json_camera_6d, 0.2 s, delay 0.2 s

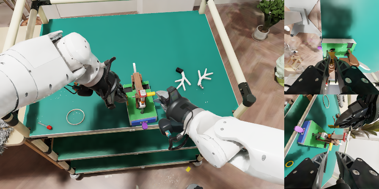R 48 9 693, -50 -37 78, -31 -77 -56, 25. L -52 5 707, 48 36 80, -21 -84 51, 12. Camera 746, 1 -51 -86
{"right": {"position": [0.048, 0.009, 0.693], "rotation": [-0.812, 0.519, -0.268, -0.308, -0.769, -0.560], "gripper": 0.025}, "left": {"position": [-0.052, 0.005, 0.707], "rotation": [-0.853, 0.408, 0.327, -0.207, -0.837, 0.506], "gripper": 0.012}}

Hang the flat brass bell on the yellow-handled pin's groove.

{"right": {"position": [0.048, 0.007, 0.703], "rotation": [-0.884, 0.332, -0.330, -0.155, -0.873, -0.463], "gripper": 0.024}, "left": {"position": [-0.052, 0.005, 0.707], "rotation": [-0.852, 0.408, 0.327, -0.207, -0.837, 0.506], "gripper": 0.000}}
